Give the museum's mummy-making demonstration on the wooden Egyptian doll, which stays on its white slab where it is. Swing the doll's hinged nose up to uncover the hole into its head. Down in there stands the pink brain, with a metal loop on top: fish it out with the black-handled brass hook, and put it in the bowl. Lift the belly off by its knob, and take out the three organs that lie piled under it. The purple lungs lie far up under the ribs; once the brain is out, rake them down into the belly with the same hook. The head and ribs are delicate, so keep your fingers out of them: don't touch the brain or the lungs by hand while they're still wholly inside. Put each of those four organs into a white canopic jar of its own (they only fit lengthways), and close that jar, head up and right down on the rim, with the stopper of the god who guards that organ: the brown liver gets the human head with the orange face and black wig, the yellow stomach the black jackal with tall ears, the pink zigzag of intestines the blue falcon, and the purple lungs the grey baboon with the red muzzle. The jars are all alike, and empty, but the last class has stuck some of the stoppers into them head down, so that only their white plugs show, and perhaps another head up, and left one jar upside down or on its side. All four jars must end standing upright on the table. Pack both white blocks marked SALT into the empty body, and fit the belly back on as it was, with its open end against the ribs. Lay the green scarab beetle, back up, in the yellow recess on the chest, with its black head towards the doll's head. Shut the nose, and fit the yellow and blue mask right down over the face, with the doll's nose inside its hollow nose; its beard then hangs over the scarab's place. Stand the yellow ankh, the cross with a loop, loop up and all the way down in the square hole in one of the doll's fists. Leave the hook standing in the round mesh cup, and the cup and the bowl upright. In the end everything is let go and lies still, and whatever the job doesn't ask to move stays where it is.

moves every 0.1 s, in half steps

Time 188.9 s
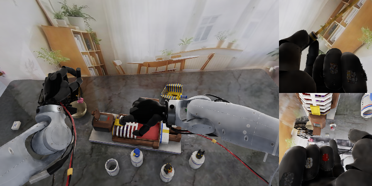C549 R489631326447579469575526439037e599576272 L441602364575508566437481575012e387595243

L460532522e505508496
L456544524
L462538518
L465536518
L462544523
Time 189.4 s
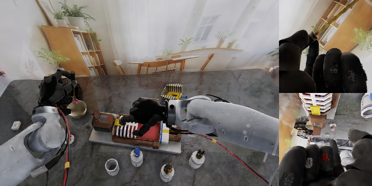C549 R489631326447579469575526439037e599576272 L431611369575508566436481575012e388596243

L467538519
L474542514
L477554514501502498491
L479568510
L484568506497498498491
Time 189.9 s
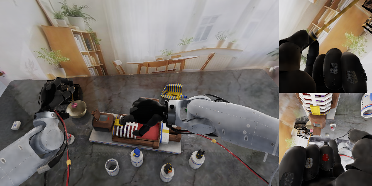C549 R489631326447579469575526439037e599576272 L425624372575507565437481575012e393600246

L492566502498498496491
L494564501
L492544502499500494491
L489520502498500492491
L486508503498500492491
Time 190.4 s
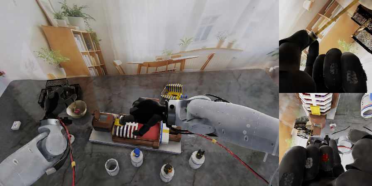C549 R489631326447579469575526439037e599576272 L424635372576504565436486575012e398603248

L488508504498500492491
L486510503499500490491
L489508502498500489491
L493506500495500478491
L500502500494500468491
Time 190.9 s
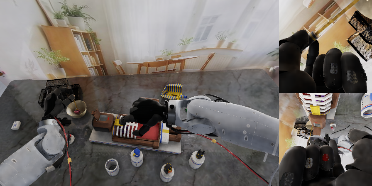C549 R489631326447579469575526439037e599576272 L421637373575494566434498575012e398604248

L503474499496500481491
L503444499
L497428501
L501430498e477488480
L501458498e490496486
